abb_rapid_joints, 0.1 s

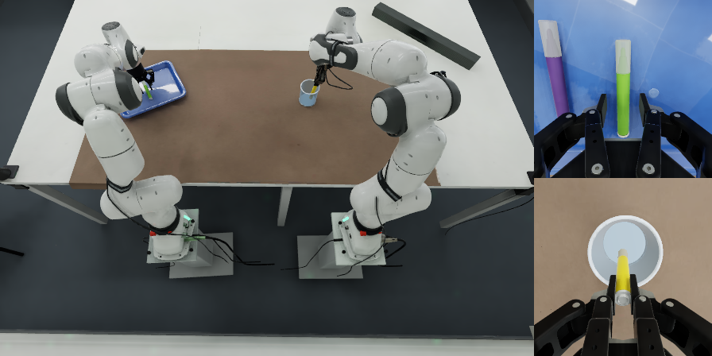R joints 3 12 12 -110 5 125 -72, 592 -226 130, 1 12 -99, 100 -10 0, 17. L joints 13 29 -1 -99 0 127 -13, 639 594 26, -1 -1 -100, 47 -88 0, 42. Camera -318 -5 1105, 41 0 -91, 0 -100 0
T_ROB_R: MoveAbsJ [2.6,12.2,12.1,-109.7,5.0,125.4,-71.6], vmax, fine, tool0;
T_ROB_R: g_MoveTo 16.8;
T_ROB_L: MoveAbsJ [13.2,28.6,-1.1,-98.5,0.1,127.2,-12.9], vmax, fine, tool0;
T_ROB_L: g_MoveTo 42.4;

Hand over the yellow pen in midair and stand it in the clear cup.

T_ROB_R: MoveAbsJ [2.6,11.6,12.2,-111.7,4.8,127.3,-72.7], vmax, fine, tool0;
T_ROB_R: g_MoveTo 0.4;
T_ROB_L: MoveAbsJ [13.2,30.0,-1.1,-97.3,0.1,127.7,-12.7], vmax, fine, tool0;
